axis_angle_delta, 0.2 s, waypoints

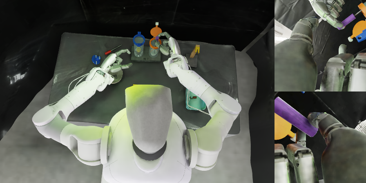R 604 -49 234, 51 82 -27, -85 53 0, 16, tips -44 -82 196, -43 -106 196, -25 -78 96, -5 -81 91, 14 -87 81. L 476 100 216, 19 -96 -22, 98 20 -1, 58, tips -53 62 199, -53 131 199, -26 76 99, -5 79 94, 13 84 83. Camera -35 50 1285, 29 0 -96, 4 -100 1

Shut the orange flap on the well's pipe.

right position: -0.1 -0.1 1.0; rotation: -0.94 0.30 0.16 0.2; gripper: 0.0; thumb: 0.0 0.0 0.0; index: 0.0 0.0 0.0
left position: 1.1 -0.8 0.4; rotation: 0.91 0.33 0.24 1.6; gripper: 6.0; thumb: 0.0 0.1 0.0; index: 0.0 0.0 0.0
